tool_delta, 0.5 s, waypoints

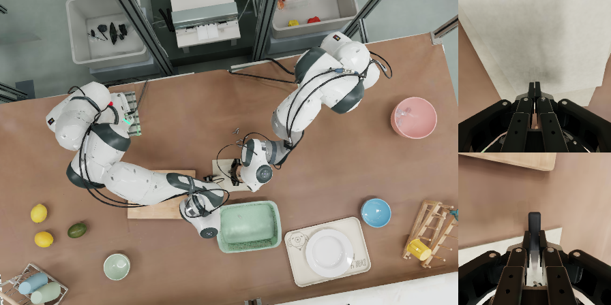R -97 1332 -25, -5 82 57, -11 -57 82, 12. L 5 1346 6, -34 94 2, -6 0 -100, 4. Camera 1380, 0 100 8, 100 0 0

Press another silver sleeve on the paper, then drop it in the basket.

R595511488499500498488 L506567428506529525496
